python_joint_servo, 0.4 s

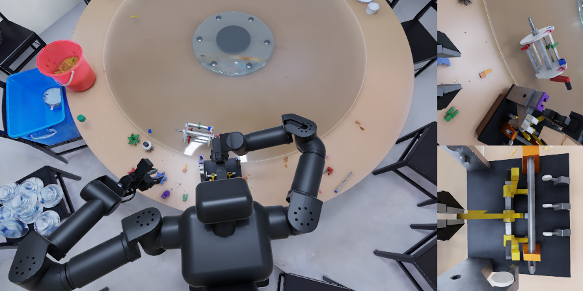R joints -88 -28 110 -117 19 4 72, 321 -10 148, 7 0 -100, 1 100 0, 8. L joints -59 117 -83 -149 63 28 -15, 255 289 219, 36 -44 -82, -77 -64 0, 37. Camera 10 4 1258, 33 -1 -94, -9 -100 -2
right.servo_j([-1.535, -0.488, 1.914, -2.035, 0.329, 0.062, 1.255])
right.gripper.move(0.008)
left.servo_j([-1.036, 2.045, -1.441, -2.594, 1.091, 0.492, -0.260])
left.gripper.move(0.037)

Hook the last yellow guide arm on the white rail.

right.servo_j([-1.539, -0.509, 1.936, -2.187, 0.420, 0.208, 1.294])
right.gripper.move(0.004)
left.gripper.move(0.038)
